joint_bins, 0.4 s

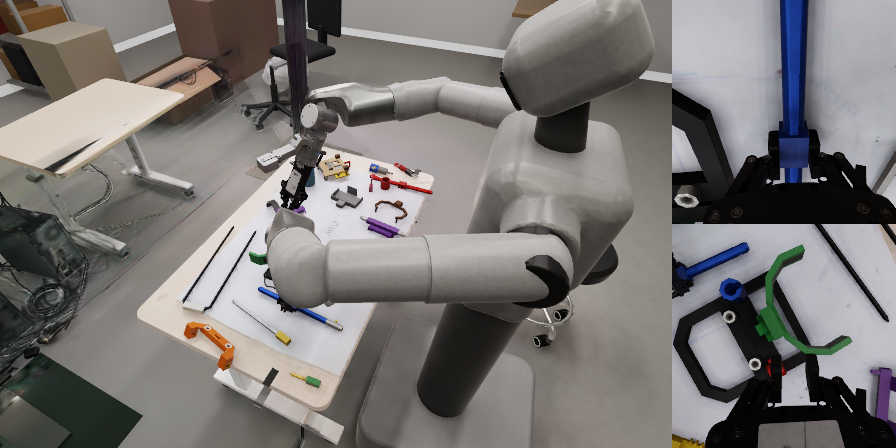R joints 79 24 -84 -70 49 53 36, 547 -8 187, 20 46 -87, 91 -41 0, 18. L joints -88 24 126 -75 23 -34 -44, 445 161 15, 2 0 -100, 3 100 0, 20. Camera 95 614 844, 32 -65 -69, -90 -44 0

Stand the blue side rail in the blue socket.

110 176 155 59 136 102 93 90 108 144 119 120 97 108 122 0
